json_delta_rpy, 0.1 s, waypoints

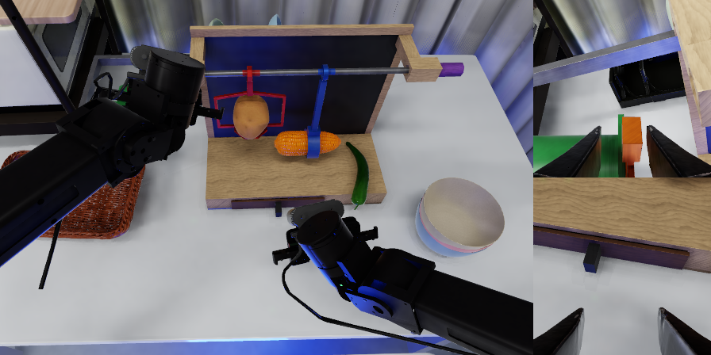R 274 -106 111, 72 16 -67, 21 -98 0, 42. L 442 138 277, 87 17 -46, 3 -95 -30, 27. Camera -4 -4 699, 55 -4 -84, -3 -100 3

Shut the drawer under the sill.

{"right": {"position": {"x": -0.1, "y": 0.2, "z": -0.4}, "rotation": {"roll": 0.0, "pitch": 0.1, "yaw": -0.1}, "grip": 0.50}, "left": {"position": {"x": -0.7, "y": -2.9, "z": -0.7}, "rotation": {"roll": -0.9, "pitch": 0.2, "yaw": -0.7}, "grip": 0.32}}
